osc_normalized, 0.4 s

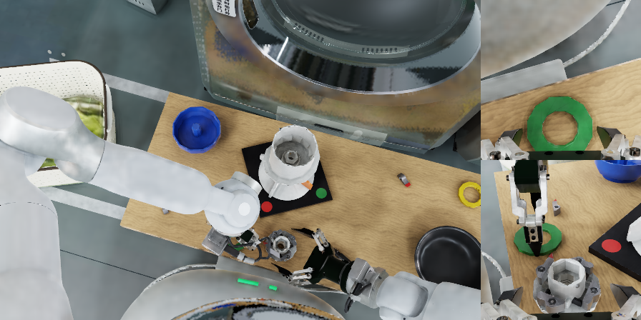R 294 -30 150, 23 79 -57, 96 -28 0, 90. L 291 89 134, 0 0 -100, 28 96 0, 79. Camera 105 22 1264, 31 8 -95, 26 -97 0

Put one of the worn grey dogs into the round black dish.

[-0.022, -0.069, 0.080, 0.000, 0.000, 0.000, -0.99, -0.008, 0.009, 0.103, 0.005, 0.002, 0.011, -0.68]
